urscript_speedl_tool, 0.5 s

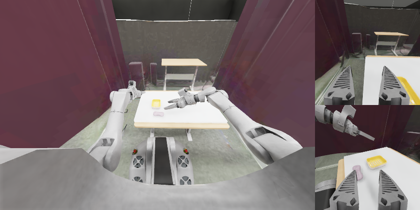R 84 483 601, -75 55 37, 43 -2 90, 87. L -187 434 744, 3 45 89, 100 -2 -2, 119. Camera 576, 0 63 78, 100 1 0

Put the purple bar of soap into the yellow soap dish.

speedl(in_tool([-0.002, -0.060, 0.030, 0.27, -0.04, -0.14]), a=5) # right
rq_move(69) # right
speedl(in_tool([0.000, 0.000, 0.000, 0.00, 0.00, 0.00]), a=5) # left
rq_move(3) # left
